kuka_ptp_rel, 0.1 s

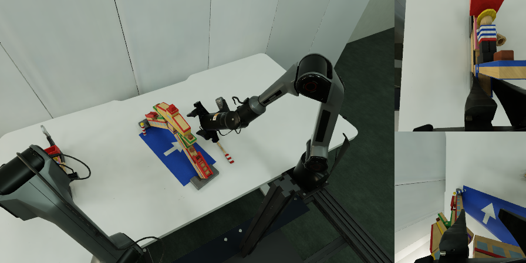R joints 42 104 -40 42 -25 65, 354 -76 112, 72 29 -63, -61 -18 -77, 73. L joints 28 112 -53 -43 18 66, 368 447 52, 41 -1 -91, 0 -100 1, 31. Camera -179 207 804, 55 -30 -78, -48 -88 0

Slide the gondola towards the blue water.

R: PTP_REL {A1 0.72, A2 1.21, A3 -0.71, A4 0.96, A5 -0.88, A6 -0.12}
R: GRIP(74.0)
L: PTP_REL {A1 -1.10, A2 -1.65, A3 1.14, A4 3.67, A5 -1.17, A6 -1.32}
L: GRIP(0.0)
